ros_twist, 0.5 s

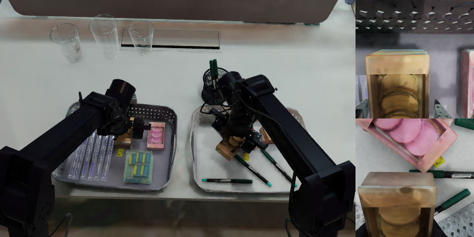R 378 -146 99, -2 -1 -100, -64 -76 2, 51. L 427 167 48, 26 -2 -96, -6 -100 0, 62. Camera 16 5 870, 49 0 -87, 3 -100 1

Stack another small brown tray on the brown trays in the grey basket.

right_twist: {linear: {x: -0.051, y: 0.063, z: -0.090}, angular: {x: -0.02, y: 0.01, z: -1.38}}
right_gripper: {position: 0.045}
left_twist: {linear: {x: 0.000, y: 0.000, z: 0.000}, angular: {x: 0.00, y: 0.00, z: 0.00}}
left_gripper: {position: 0.062}
